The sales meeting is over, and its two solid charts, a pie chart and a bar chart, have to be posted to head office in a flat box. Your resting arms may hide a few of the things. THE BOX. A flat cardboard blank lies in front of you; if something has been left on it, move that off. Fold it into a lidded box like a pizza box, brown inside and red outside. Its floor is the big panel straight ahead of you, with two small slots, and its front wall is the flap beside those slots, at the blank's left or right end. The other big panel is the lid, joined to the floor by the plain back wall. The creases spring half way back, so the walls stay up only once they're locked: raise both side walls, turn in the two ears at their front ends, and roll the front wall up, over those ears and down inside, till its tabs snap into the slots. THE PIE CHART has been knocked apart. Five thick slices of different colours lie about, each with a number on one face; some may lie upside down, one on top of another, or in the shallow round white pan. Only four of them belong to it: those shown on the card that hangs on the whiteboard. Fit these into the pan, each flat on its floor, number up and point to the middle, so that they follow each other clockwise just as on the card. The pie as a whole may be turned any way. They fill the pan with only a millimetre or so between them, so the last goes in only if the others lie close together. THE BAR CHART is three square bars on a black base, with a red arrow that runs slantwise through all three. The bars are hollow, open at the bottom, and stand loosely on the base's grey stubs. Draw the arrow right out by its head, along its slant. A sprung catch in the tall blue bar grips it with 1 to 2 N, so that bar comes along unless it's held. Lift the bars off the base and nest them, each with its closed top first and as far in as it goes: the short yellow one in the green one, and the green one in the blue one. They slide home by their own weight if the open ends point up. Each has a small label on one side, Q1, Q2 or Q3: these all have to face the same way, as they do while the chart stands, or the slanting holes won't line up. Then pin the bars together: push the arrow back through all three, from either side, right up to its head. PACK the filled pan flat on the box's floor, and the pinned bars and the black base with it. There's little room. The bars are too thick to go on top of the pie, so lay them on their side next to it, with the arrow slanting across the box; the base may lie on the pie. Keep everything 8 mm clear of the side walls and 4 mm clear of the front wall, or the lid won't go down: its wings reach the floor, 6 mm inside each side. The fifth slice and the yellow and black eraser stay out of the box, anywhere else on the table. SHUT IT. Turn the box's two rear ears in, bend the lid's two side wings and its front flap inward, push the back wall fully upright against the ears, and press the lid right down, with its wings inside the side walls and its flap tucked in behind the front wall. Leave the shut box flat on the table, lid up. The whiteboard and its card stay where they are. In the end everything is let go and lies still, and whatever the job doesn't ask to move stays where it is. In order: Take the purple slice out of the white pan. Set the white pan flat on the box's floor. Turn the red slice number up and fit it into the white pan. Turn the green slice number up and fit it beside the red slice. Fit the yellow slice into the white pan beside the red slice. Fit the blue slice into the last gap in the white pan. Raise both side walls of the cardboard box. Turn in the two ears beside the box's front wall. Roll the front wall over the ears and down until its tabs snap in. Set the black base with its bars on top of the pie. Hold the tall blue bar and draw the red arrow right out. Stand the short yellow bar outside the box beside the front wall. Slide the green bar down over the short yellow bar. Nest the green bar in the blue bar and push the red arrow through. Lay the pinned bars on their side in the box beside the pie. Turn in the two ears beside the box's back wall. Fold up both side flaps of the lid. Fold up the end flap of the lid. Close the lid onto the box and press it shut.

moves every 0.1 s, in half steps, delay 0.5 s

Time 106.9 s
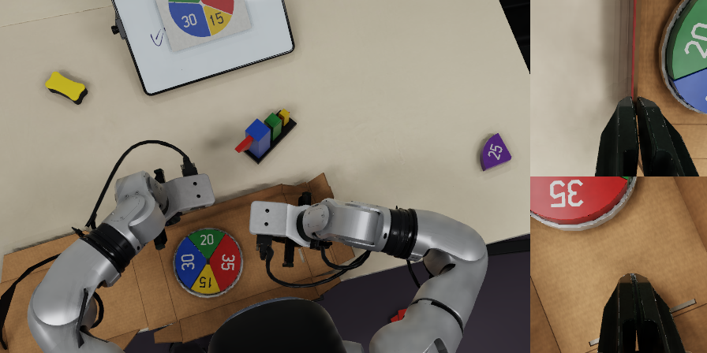C573 R502728299447585505507499600000e562681283 L463723306513599506529502404003e442664265

R502482501 L501504498
R502488499 L501504498
R501494498 L501504498
L501504498
L501504498
